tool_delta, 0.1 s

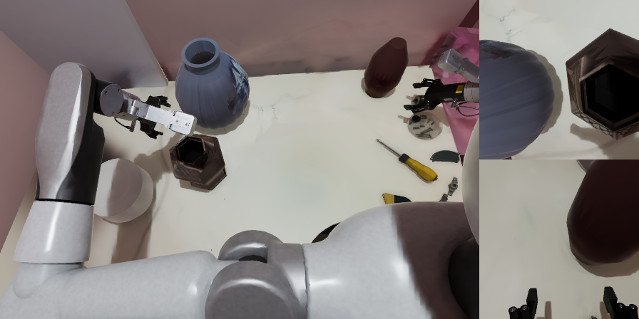R 443 753 509, -59 68 43, 47 -15 87, 69. L -276 603 389, 10 93 36, -32 38 -87, 69. Camera 844, -11 91 40, 99 11 0

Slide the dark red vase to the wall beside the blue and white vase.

R496501499500499501500
